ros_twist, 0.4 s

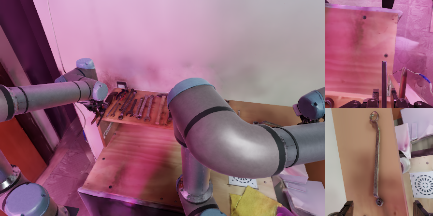R 442 -662 494, 53 0 -85, -83 21 -52, 88. L 505 276 323, 0 0 -100, -4 100 0, 20. Camera -237 -186 1029, 76 12 -63, 15 -99 0

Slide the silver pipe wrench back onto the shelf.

right_twist: {linear: {x: 0.000, y: 0.000, z: 0.000}, angular: {x: 0.00, y: 0.00, z: 0.00}}
right_gripper: {position: 0.088}
left_twist: {linear: {x: -0.007, y: -0.001, z: -0.041}, angular: {x: 0.00, y: 0.00, z: 0.00}}
left_gripper: {position: 0.020}
